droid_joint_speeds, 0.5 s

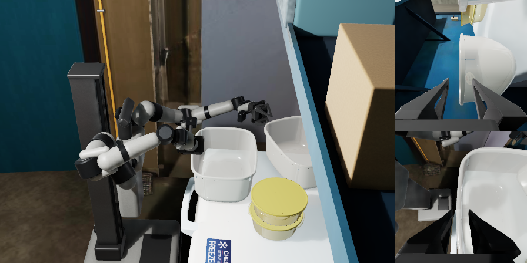R joints -124 86 -83 -119 63 29 -75, 325 -122 149, 10 64 -77, 100 -7 7, 33. L joints -44 31 -6 -81 -18 -49 -34, 653 103 149, 50 -87 1, 1 0 -100, 48. Torso joints 280. Base. Camera 374 -1622 1264, -2 83 -56, 100 2 0

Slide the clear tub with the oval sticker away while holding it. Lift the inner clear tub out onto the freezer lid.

[-0.07, -0.18, 0.27, 0.31, 0.03, 0.21, -0.29, 0.62, 0.11, 0.30, 0.09, -0.15, 0.34, -0.05, -0.12, 0.44, 0.000, 0.000, 0.000, 0.000]
